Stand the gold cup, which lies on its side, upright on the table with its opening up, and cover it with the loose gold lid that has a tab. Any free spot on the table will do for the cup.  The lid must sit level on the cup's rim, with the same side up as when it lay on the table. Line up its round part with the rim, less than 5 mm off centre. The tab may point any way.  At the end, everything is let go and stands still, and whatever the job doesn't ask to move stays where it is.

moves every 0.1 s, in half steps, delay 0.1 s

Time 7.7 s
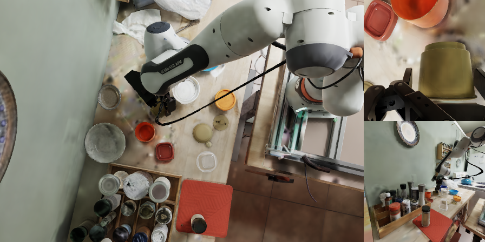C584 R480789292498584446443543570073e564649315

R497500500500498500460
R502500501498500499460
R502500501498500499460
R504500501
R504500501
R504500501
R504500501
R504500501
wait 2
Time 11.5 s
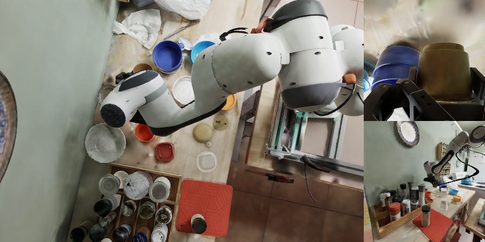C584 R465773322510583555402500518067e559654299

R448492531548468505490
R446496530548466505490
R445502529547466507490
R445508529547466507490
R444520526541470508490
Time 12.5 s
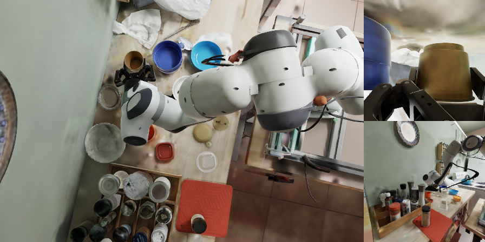C584 R456783337491550586401505487067e549667290

R463508486502492511490
R466508485499490512490
R467508484499490512490
R468506482499490512490
R468506482499492512490
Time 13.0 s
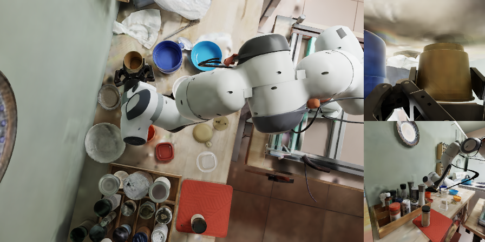C584 R455786338491549587401505487067e547670289

R468504482499492512490
R470502481498492513490
R470502481496492512490
R471504482497492510490
R471508482497490510490
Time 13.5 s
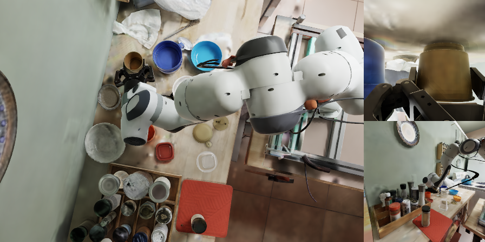C584 R455788338491549587401505487067e546671288

R471508482497490510490
R472506480497492510490
R472506480497492510490
R474508481497492510490
R475506480497492510490
R475506480497492510490
R475506480497492510490
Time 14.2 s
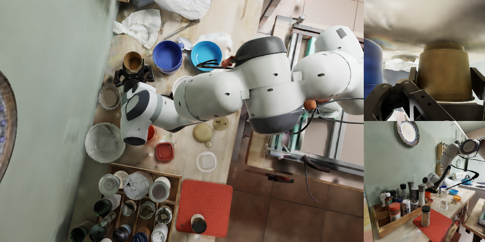C584 R454788338490548587401504487067e546672288

R478506482496492509490
R484506484495494506490
R491506491
R496504495
R500504497
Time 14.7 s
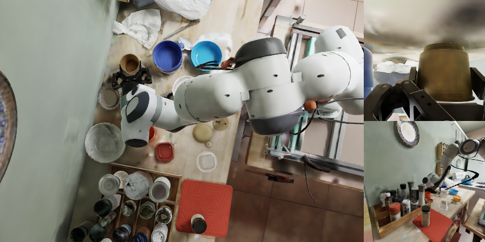C584 R451788336486548586401500483067e546672288

R501504498
R503506500
R503504500
R503502500498500499521
R500498500498500499521
R500498500498500499521
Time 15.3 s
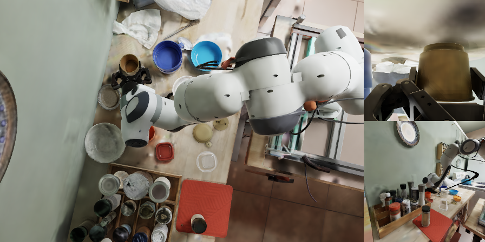C584 R451788335485549586401500483071e546672288

R504494505500502500513
R507470497
R509448487
R524416463
R540386445
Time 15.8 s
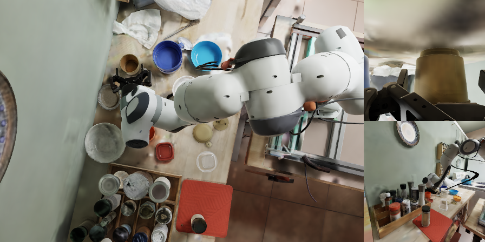C584 R450789333484550585402499482088e547671288

R571372425490508497500
R599370414476514495500
R595400440479514492500
R600416454475514490500
R602434460474514489500
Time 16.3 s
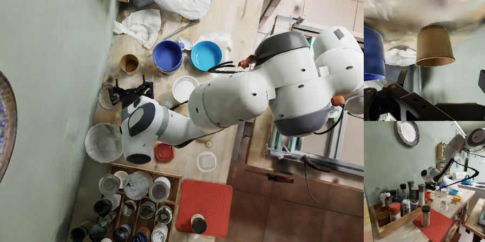C584 R454773319483556581402493484088e556660287

R609444455472514487500
R591454467477510488500
R594456462474510489500
R599460458471510489500
R601464452467510488500
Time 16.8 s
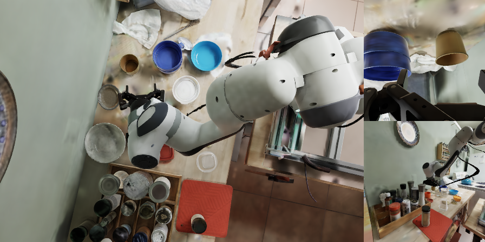C584 R465767310489568572401492492088e565650291

R605468447463510490500
R607470444459510492500
R602474450461510492500
R607480451460510494500
R608486449460510494500
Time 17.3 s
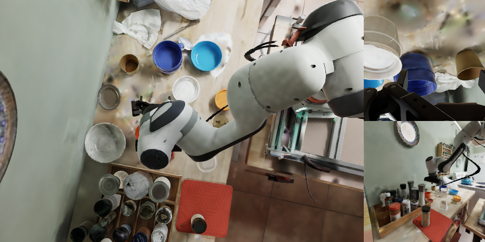C584 R478765298494582557400491502088e575643295

R603490453463508493500
R606496453462508495500
R605500450462508495500
R604502452462506495500
R603510453462506495500
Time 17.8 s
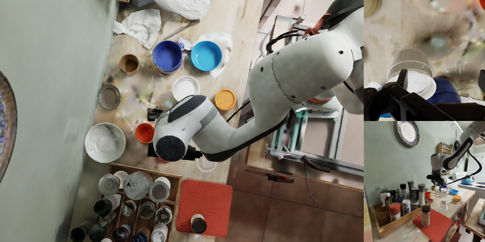C584 R491767287497593538401492511088e585638299

R603516453464506496500
R603522453464506496500
R600530454465506497500
R594534459468506497500
R583532466471504496500
